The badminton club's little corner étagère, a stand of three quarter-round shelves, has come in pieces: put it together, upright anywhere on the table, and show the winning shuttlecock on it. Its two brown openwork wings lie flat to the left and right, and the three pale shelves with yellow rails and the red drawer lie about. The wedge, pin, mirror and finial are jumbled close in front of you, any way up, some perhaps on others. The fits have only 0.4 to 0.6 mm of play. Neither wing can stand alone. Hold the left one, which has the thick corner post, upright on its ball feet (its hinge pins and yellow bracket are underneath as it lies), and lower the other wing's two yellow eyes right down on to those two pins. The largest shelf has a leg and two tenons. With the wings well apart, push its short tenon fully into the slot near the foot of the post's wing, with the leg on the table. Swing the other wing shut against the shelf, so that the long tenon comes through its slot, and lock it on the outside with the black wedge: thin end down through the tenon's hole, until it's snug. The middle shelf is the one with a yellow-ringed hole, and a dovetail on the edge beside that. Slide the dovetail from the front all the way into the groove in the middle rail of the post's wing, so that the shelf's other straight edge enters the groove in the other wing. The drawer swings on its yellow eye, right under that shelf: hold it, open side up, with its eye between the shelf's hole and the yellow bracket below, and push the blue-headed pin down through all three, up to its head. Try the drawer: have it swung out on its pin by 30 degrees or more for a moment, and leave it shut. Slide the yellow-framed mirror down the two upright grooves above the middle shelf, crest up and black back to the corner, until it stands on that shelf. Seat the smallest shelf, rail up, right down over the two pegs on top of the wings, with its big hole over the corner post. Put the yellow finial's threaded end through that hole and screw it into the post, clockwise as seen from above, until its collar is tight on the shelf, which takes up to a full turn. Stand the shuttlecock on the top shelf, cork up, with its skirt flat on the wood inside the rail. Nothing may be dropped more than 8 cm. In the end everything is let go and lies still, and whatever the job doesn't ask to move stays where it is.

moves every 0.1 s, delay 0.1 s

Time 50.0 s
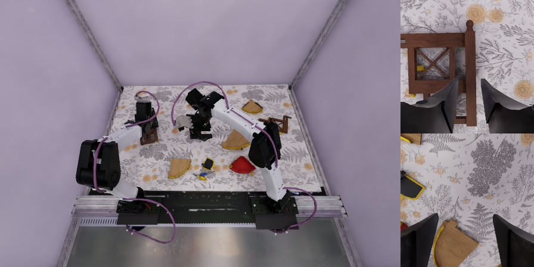C559 R498688365468595500479493598076 L429697389483565574597500523031

R533508527499506493500 L499516510503498501500
R527507522499505495500 L499515507
R531508522498506494500 L498509503
R532508521498505494500 L498502501501498501500
R536510523498505493500 L498500500
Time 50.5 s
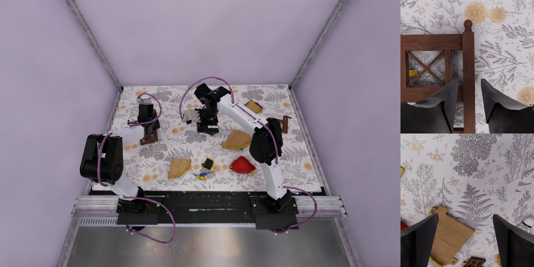C559 R508689374473596503486492599076 L429702391482565574597500524031

R528509517498504494500
R532508518498505493500
R533507518497505493500
R538507520497506493500
R531507514497504494500
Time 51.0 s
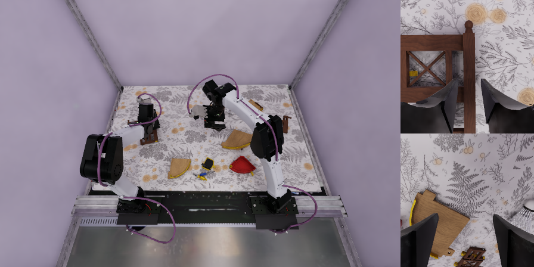C559 R519692382479598506493493599076 L429702391481565574597500524031

R536508513496505494500
R537507512496504494500
R542509514496505493500
R533508510496504494500
R536508510496505494500
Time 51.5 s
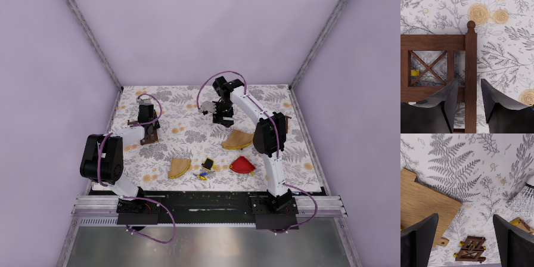C559 R533695389485599506501494600076 L428702391480564574597501526031

R537507510496505494500
R542507511496505493500
R534506508496504494500
R538507506495504494500
R538507505494504494500
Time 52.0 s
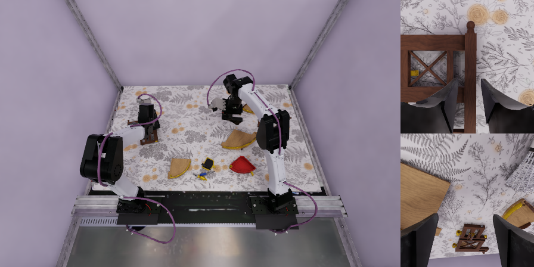C559 R546697394492599507509494599076 L428702391480564574597501525031

R544508505494505494500
R535507503495504495500
R539508501494505495500
R539508499494504494500
R545510499493505494500
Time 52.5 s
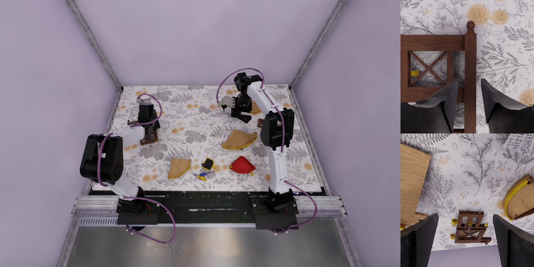C559 R559698397497600505515495599076 L428702391480564574597501525031

R535508498493504495500
R539508498493505495500
R538506497493504495500
R538506495493504495500
R532506494493503496500
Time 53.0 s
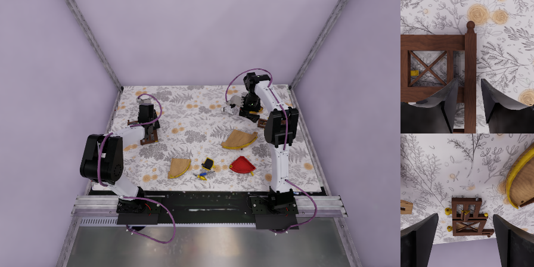C559 R573701399502600503522497598076 L428702391480564574597501525031

R529506495494503497500
R524505495495503498500
R520505495495502498500
R518504495495502499500
R513507495495501499500
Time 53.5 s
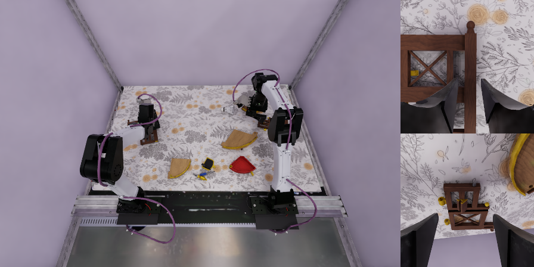C559 R582702399505600501526498596076 L428702391480564574597501525031

R509510495495501499500
R506512494495500499500
R504514493495500500500
R505516491494500500500
R505514492494500500500
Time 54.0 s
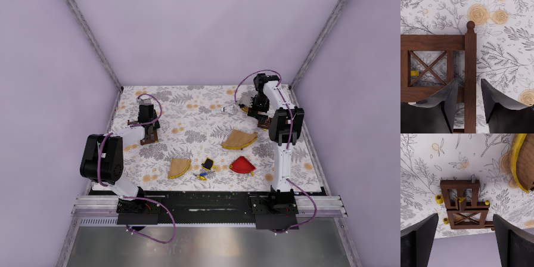C559 R584704398505600500527499596076 L428702391480564574597501525031

R504510494495500500500
R504508495496500500500
R503508494495500500500
R503508494495500500500
R503508493495500500500
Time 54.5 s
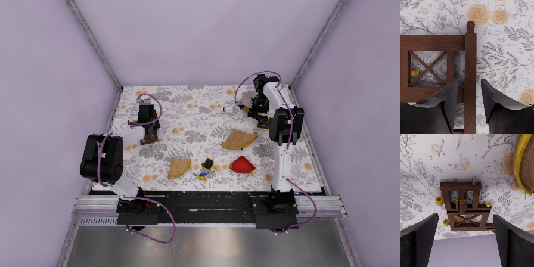C559 R584705398505600499527499596076 L428702391480564574597501525031

R503507494496500500500
R502503496
R501499497
R500499497
R499499497
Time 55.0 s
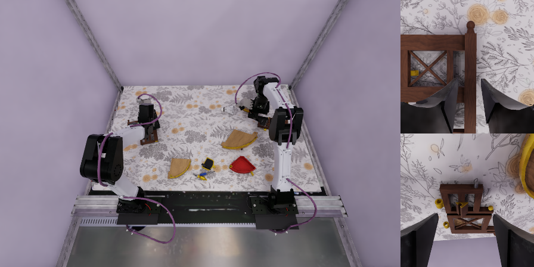C559 R585707398506600497527501596076 L428702391480564574597501525031

R499499498
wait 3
L500504505501501500500
L500508509502501500500
L500511512
L499514511
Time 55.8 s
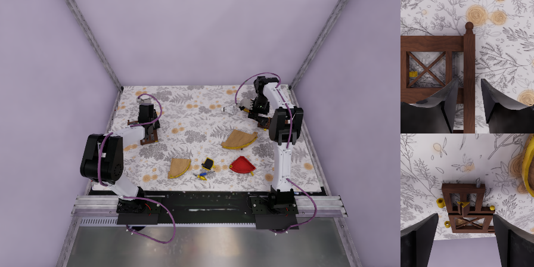C559 R585707397506600496527502596076 L429703392481564575597500525031

L498513509
L497509508
L496507508
R500498501 L495508507
R500498501 L495510507500500500500
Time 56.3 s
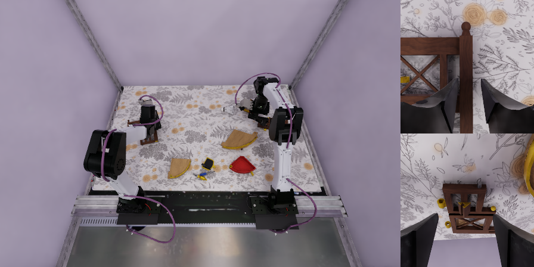C559 R585707397506600496527502596076 L429707393482564575597499524031

R500498501 L495509505
R500498501 L496506505
R500498501 L495502505
R500498501 L495500505
R500498501 L494500505
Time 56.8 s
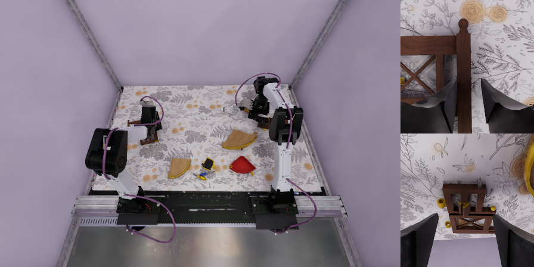C559 R585707397506600496527502596076 L430709393483565574597499523031

R500498501 L495500505
R500498501 L495500505
L495500504
R500498501 L497499503
L499498503
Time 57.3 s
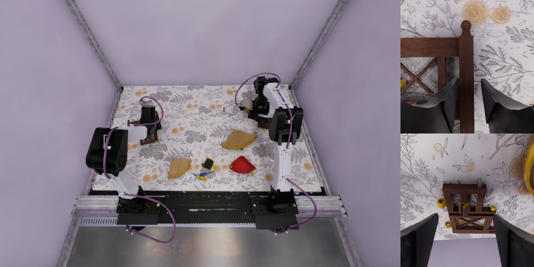C559 R585707397506600496527502596076 L429710394482565574597500524031

L500497502
L501498502
L500498502
L500498501
L500498502
L501498502
L500498502
L500498501
hold
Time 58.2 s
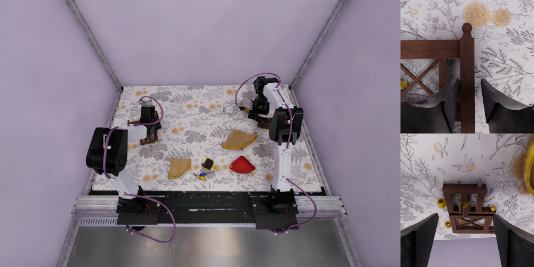C559 R585707397506600496527502596076 L429709395482564575597499524031

hold
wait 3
L500500500500500500469
L500500500500500500469
L500500500500500500479
L501500500500500500483
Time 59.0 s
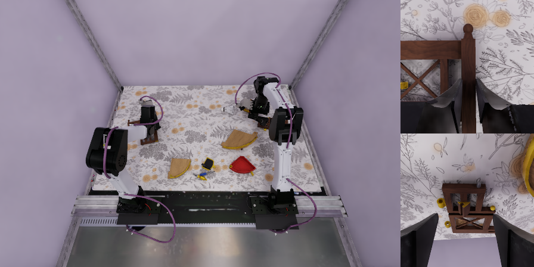C559 R585707397506600496527502596076 L429709395482564575597500524018

L501500500500500500483
L501500500500500500483
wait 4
L500496498499500500490
L499492497498500500490
L501486495496500499490
L503481493496500498490
L512470493493499493490
L520459494492498487490
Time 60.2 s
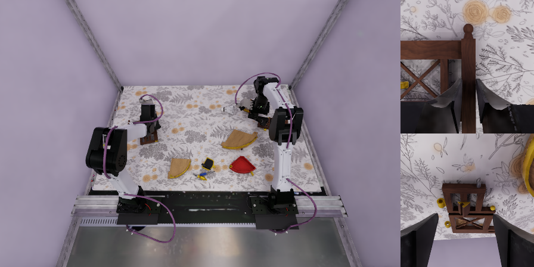C559 R585707397506600496527502596076 L429709393483569570597500523018

L530445500491496481490
L535439501491494477490
L538448496487492477490
L539462490484491477490
L539481484480490478490
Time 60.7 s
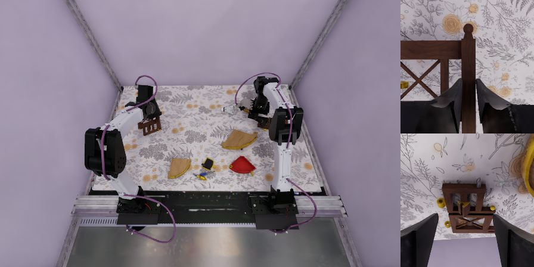C559 R585707397506600496527502596076 L439685399496576565593479530018

L537497481476489479490
L536505479474488480490
L536502479475488480490
L536497481476488480490
L536494481477488480490
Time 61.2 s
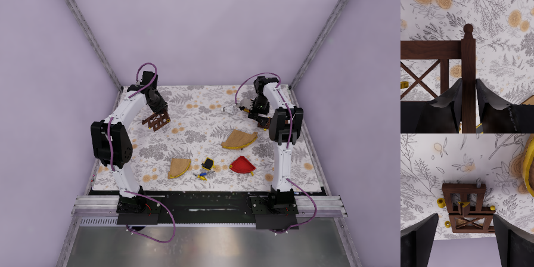C559 R585707397506600496527502596076 L451683398508588546581467548018

L536493482477487480490
L537494480476487480490
L538494479475488480490
L539494479475488480490
L539493480475488480490
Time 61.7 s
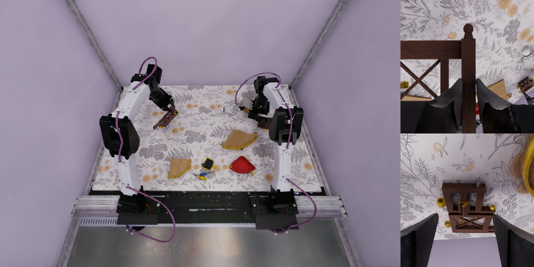C559 R585707397506600496527502596076 L462680398522593530565463566018

L539492479474488479490
L539492480474488479490
L539491480474488479490
L539493480474488479490
L539494481474488479490
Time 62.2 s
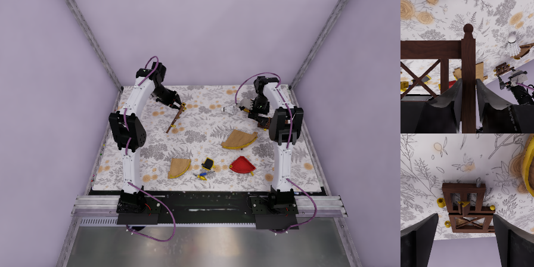C559 R585707397506600496527502596076 L473678398539591515547467582018

L538499482473488480490
L537504484473488480490
L534513484472488482490
L531519483472488484490
L525516484477491487490
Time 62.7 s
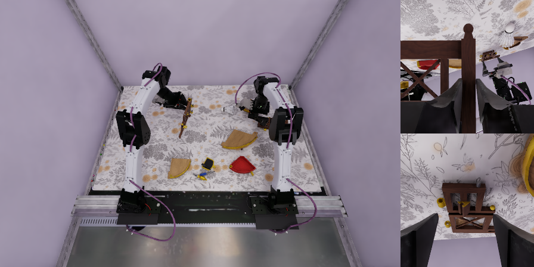C559 R585707397506600496527502596076 L482682396554584501530480593018

L522520484479493489490
L519518486482495491490
L517517486483496492490
L515517485485497493490
L513516484487498494490
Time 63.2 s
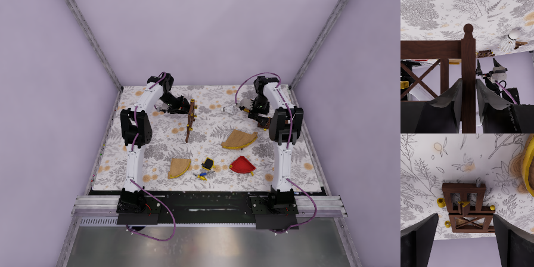C559 R585707397506600496527502596076 L486689396558581495522490597018

L511513483488499494490
L510509485490500495490
L510507485491500494490
L510509484490500495490
L510511483489500495490
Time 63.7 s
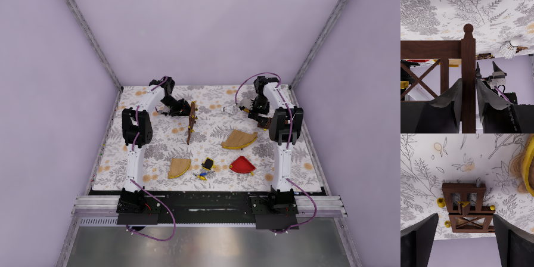C559 R585707397506600496527502596076 L486694396559581493521493597018

L509507484490500495490
L509504484490500495490
L509503483490500495490
L509502483490500495490
L509502483490500495490
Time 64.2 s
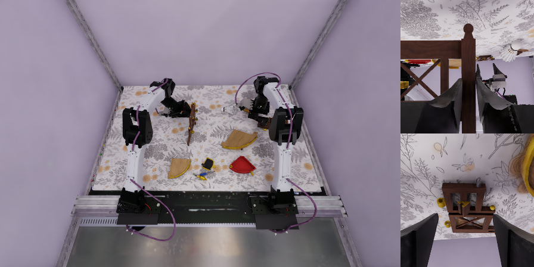C559 R585707397506600496527502596076 L486695396559580493521493597018

L509501483490500495490
L508499485491500496490
L507497489494500497490
L504497493496500498490
L500499496497500499490
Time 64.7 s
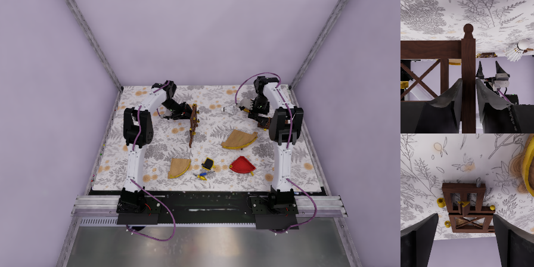C559 R585707397506600496527502596076 L489696392562577488521498598018

L498499498
L498499500
L498499501
L498500502
L498500502
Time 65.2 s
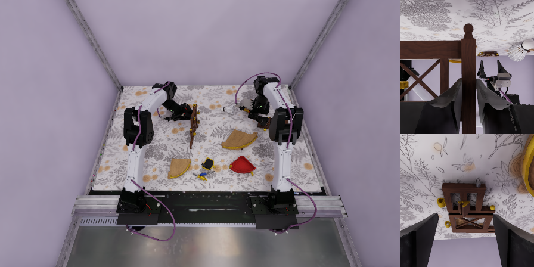C559 R585707397506600496527502596076 L489696391563577486521501598018

L498500503
L499500502
L499500502
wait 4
L500503502
L500505502
L499507502502501501490
L499509501
L499511500
L499512499
L499513498
L498512498
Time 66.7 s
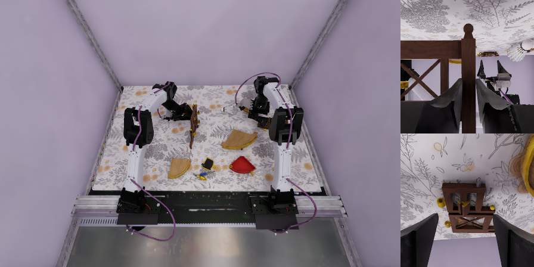C559 R585707397506600496527502596076 L489697391563577487521499598018

L498509499
L498509499
L498509498
L498509498
L498508498
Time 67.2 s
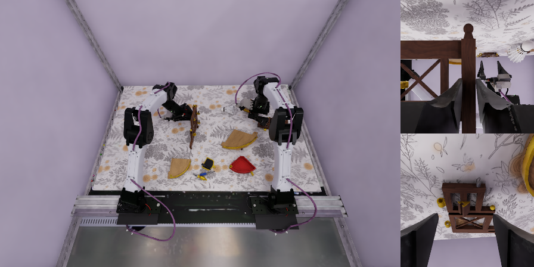C559 R585707397506600496527502596076 L489698391563577487522499598018

L498506499
L499503500
L499502500
hold
hold
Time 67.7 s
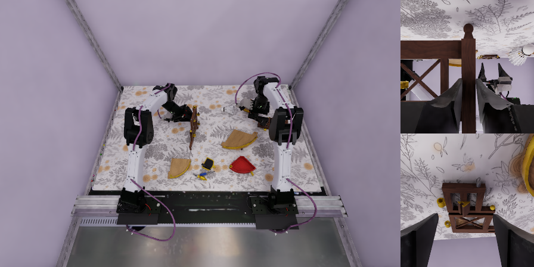C559 R585707397506600496527502596076 L489699391562577486522500598018

R499507501
R499513501
R498517502500501500500
R499517500
R499518499
R500519497
R500521496
R500518497498501500500
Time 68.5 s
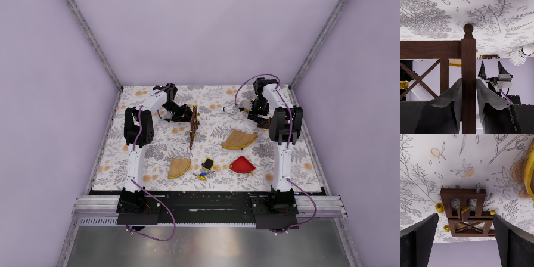C559 R585710397506600496527503596076 L489699391562577486522500598018

R500515498
R501516498
R501516496
R501513497
R500510498
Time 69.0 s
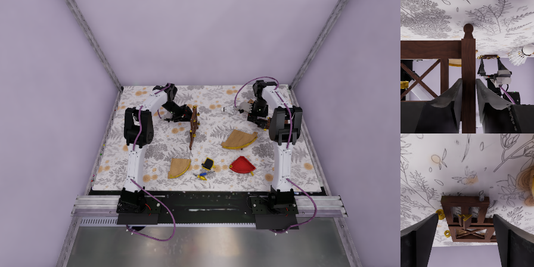C559 R585713396506600495527503596076 L489699391562577486522500598018

R500509498
R500509498
R500508497
R500507498
R500505499
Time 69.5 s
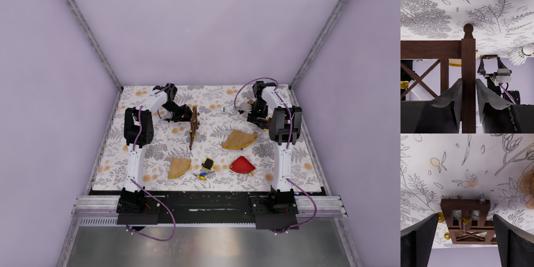C559 R585714396506600495527503596076 L489699391562577486522500598018

R500503499
R500503499
R500503498
R500502499
R500502499
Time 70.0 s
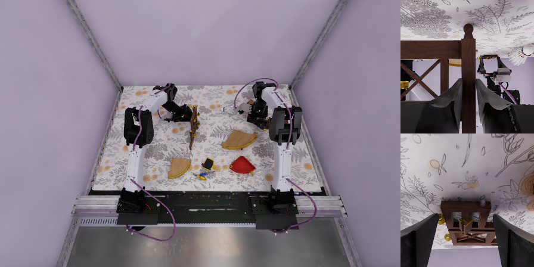C559 R585715396506600495528503596076 L489699391562577486522500598018

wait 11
R500501500499500500460
R500501500499500500460
R500501500499500500460
R500501501500500500460
R500501501500500500460
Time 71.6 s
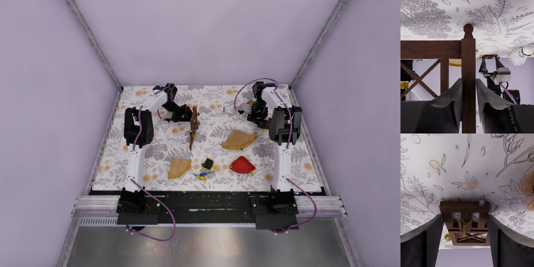C559 R585715396506600495528503596059 L489699391562577486522500598018

R500501501500500500460
hold
hold
hold
hold
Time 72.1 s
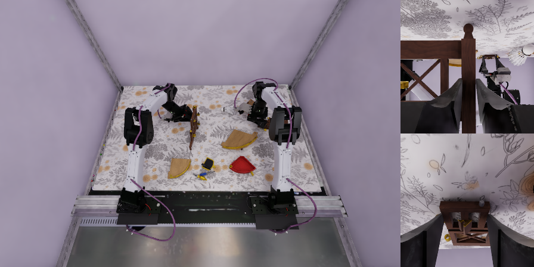C559 R585715396506600495528503596059 L489699391562577486522500598018

hold
R500495499499500500490
R500489498
R499482499
R498476500501501500490
R492470505507503499490
R487469509512506499490
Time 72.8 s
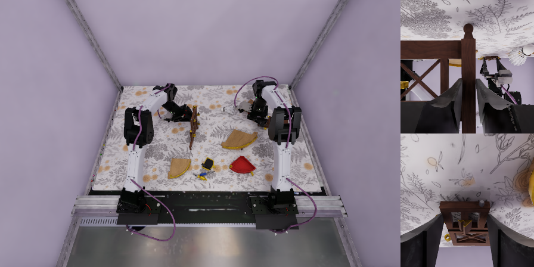C559 R585712398505600496529502596059 L489699391562577486522500598018

R477463512518508499490
R469453516524510500490
R462440519530510501490
R460431521534512503490
R462429520535513505490
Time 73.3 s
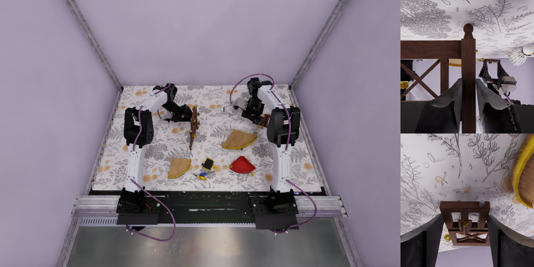C559 R574705400505599512538487592059 L489699391562577486522500598018

R463432518534513506490
R463435514533513508490
R463436512533513510490
R462435508533513513490
R462431508533512515490
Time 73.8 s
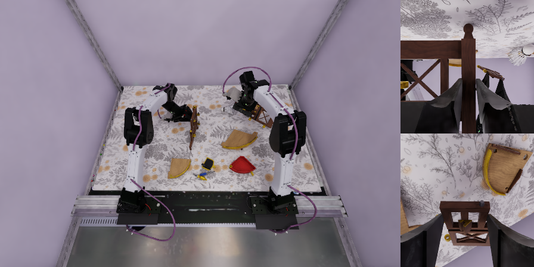C559 R560690402500592540550466579059 L489699391562577486522500598018

R463429506533512517490
R463428505533511518490
R463429501532511520490
R464429498531510521490
R465428496531509523490
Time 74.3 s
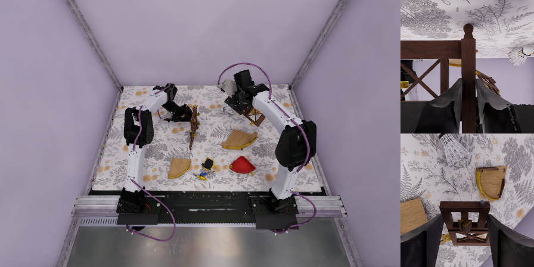C559 R546675400491578562565457563059 L489699391562577486522500598018

R466427494531509525490
R472432496528507523490
R477437498526506521490
R481442501523505520490
R483448499522505518490
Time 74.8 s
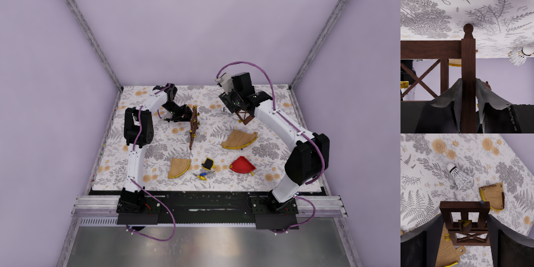C559 R536662396482561577577461550059 L489699391562577486522500598018

R481452500521504518490
R479453501522503519490
R478453503522503520490
R479453504522503520490
R479456505522503521490
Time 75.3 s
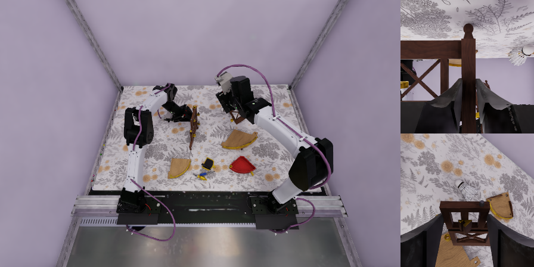C559 R529660395476551583584468544059 L489699391562577486522500598018

R478459505523502521490
R477462505522502521490
R477463506523501522490
R472466504524501526490
R468473502524500529490
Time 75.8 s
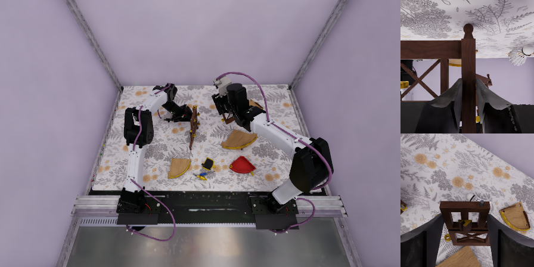C559 R522663396471538588589477540059 L489699391562577486522500598018

R469478496522500529490
R470478494521499529490
R479471498519500523490
R485471499517501521490
R488470498516501518490
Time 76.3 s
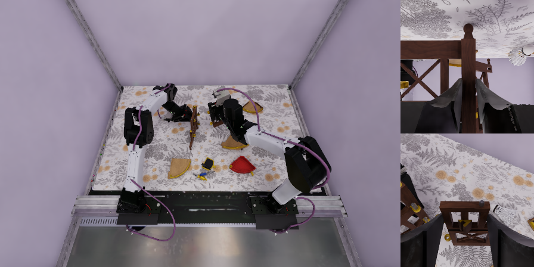C559 R514670393464524590591491539059 L489699391562577486522500598018

R487473497515501517490
R485478496513500514490
R486478498511500512490
R488476499510500510490
R489473501510501509490
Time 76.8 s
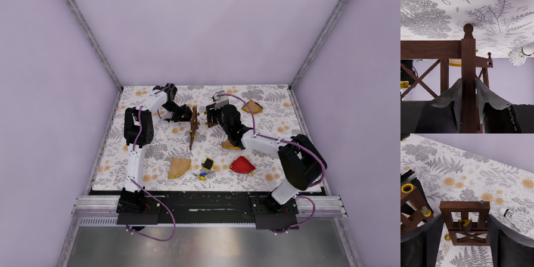C559 R510672392462518591592497539059 L489699391562577486522500598018

R488472501510501508490
R487472502510500508490
R486470503510500508490
R488466504511500509490
R490461504512501509490
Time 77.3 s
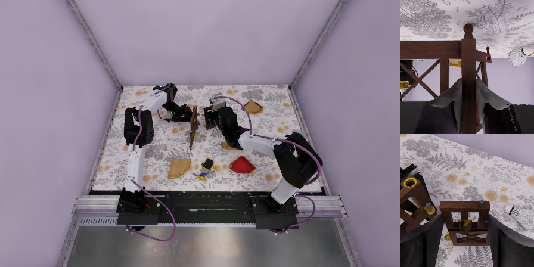C559 R507675391462520590592496539059 L489699391562577486522500598018

R492460504512500510490
R493460504511501509490
R493460504511500509490
R493460504511500509490
R494462503511500509490
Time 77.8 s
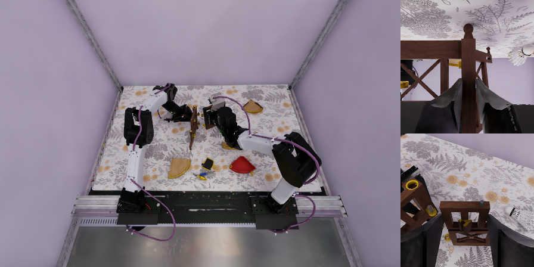C559 R506673392462518591592496539059 L489699391562577486522500598018

R495468502509500508490
R498474501507500506490
R499480500505500505490
R501484500504500503490
R501489499503500502490
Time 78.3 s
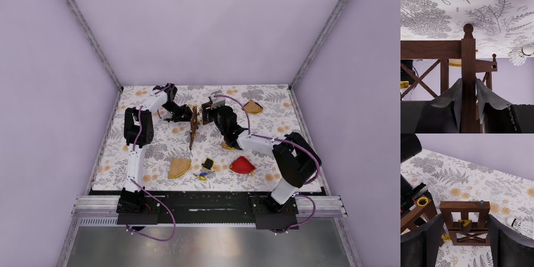C559 R505667393461509592592499539059 L489699391562577486522500598018

R501493499
hold
R501504500
R500506500
R501506500
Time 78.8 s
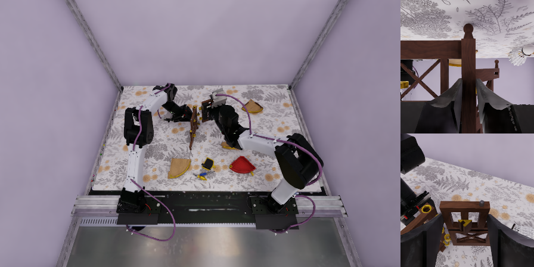C559 R505664393461506592592500539059 L489699391562577486522500598018

R501506500
R501506500
R500506500
R500506500
R500505500
R500505500
R500506500
R500505500
R500505500
R497504500499501500490
R494503501
R494502501
R493505501
R493507502
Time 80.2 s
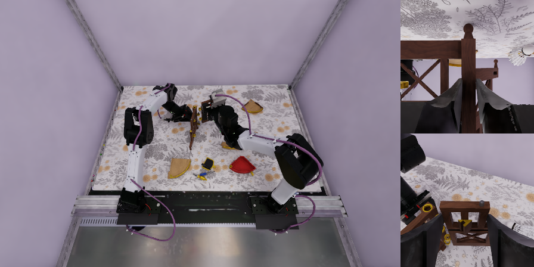C559 R504664392461506592592500539059 L489699391562577486522500598018

R494508503
R494507503
R495505503
R496502502
R496500502
